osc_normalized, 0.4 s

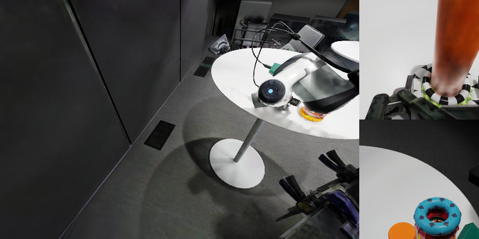R 568 -148 35, 26 -83 -50, -95 -30 0, 88. Camera 282 521 452, 62 -29 -73, -42 -91 0

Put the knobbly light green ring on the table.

[-0.001, -0.005, 0.003, -0.003, 0.004, 0.002, -0.91]
